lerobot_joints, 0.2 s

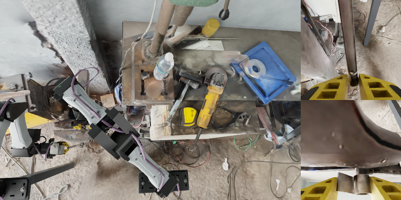R joints 46 144 115 -81 -21 39, 232 19 -12, -48 1 -88, 5 -100 -4, 34. L joints -3 187 48 53 54 83, 146 168 -295, 1 -81 -58, -100 -2 1, 13. Camera 140 -150 807, 25 -13 -96, -3 -99 13
{"right_j1.pos": 46.1, "right_j2.pos": 144.2, "right_j3.pos": 115.4, "right_j4.pos": -81.4, "right_j5.pos": -20.8, "right_j6.pos": 39.0, "right_grip.pos": 37, "left_j1.pos": -3.0, "left_j2.pos": 186.8, "left_j3.pos": 48.5, "left_j4.pos": 53.2, "left_j5.pos": 54.4, "left_j6.pos": 83.2, "left_grip.pos": 13}

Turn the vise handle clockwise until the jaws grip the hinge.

{"right_j1.pos": 46.1, "right_j2.pos": 144.2, "right_j3.pos": 115.4, "right_j4.pos": -81.4, "right_j5.pos": -20.8, "right_j6.pos": 39.0, "right_grip.pos": 0, "left_j1.pos": -2.6, "left_j2.pos": 186.1, "left_j3.pos": 47.9, "left_j4.pos": 52.8, "left_j5.pos": 54.2, "left_j6.pos": 83.7, "left_grip.pos": 2}
